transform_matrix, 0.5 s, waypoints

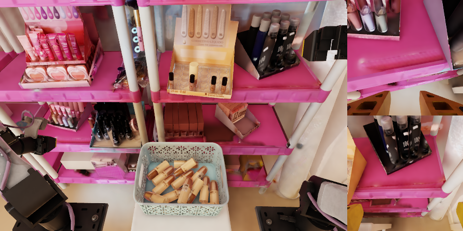R 276 -339 501, 83 0 -56, 0 -100 -1, 94. L 328 518 86, 70 -23 -67, -23 -97 10, 28. Camera -168 -4 740, 70 4 -71, 3 -100 -3
right matrix: 0.555 0.001 0.832 0.276 -0.005 -1.000 0.005 -0.339 0.832 -0.006 -0.555 0.501; gripper: 0.094
left matrix: 0.673 -0.229 0.704 0.328 -0.084 -0.969 -0.234 0.518 0.735 0.098 -0.671 0.086; gripper: 0.028

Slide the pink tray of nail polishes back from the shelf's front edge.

left matrix: 0.567 -0.241 0.788 0.359 -0.132 -0.970 -0.202 0.535 0.813 0.010 -0.582 0.094
